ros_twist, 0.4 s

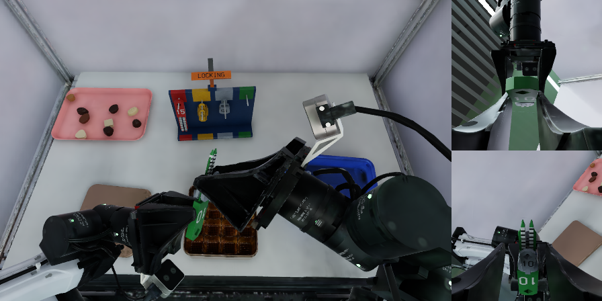R 167 -9 433, 57 82 5, 62 -39 -68, 39. L 129 21 379, -22 -91 35, 61 -41 -68, 26. Camera 27 -23 737, 49 1 -87, 1 -100 0

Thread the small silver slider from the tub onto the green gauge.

right_twist: {linear: {x: 0.000, y: 0.000, z: -0.001}, angular: {x: -0.01, y: 0.00, z: 0.01}}
right_gripper: {position: 0.040}
left_twist: {linear: {x: 0.000, y: 0.000, z: 0.000}, angular: {x: 0.00, y: 0.00, z: 0.00}}
left_gripper: {position: 0.000}
